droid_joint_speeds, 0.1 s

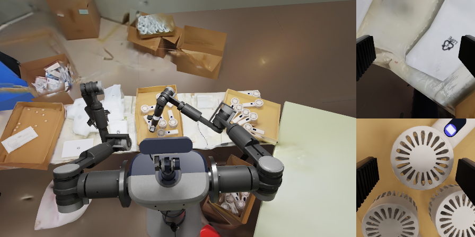R joints -30 106 34 -56 45 90 -15, 459 109 62, 6 23 -97, 96 -29 -1, 69. L joints -129 -105 89 -104 23 145 -31, 448 421 142, -6 3 -100, 65 -76 -6, 74. Camera -193 -22 1318, 49 -3 -87, -4 -100 0

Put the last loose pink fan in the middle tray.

[0.24, -0.32, 0.13, -0.50, 0.29, 0.53, 0.03, 0.06, 0.00, 0.00, 0.00, 0.00, 0.00, 0.00, 0.00, 0.01]
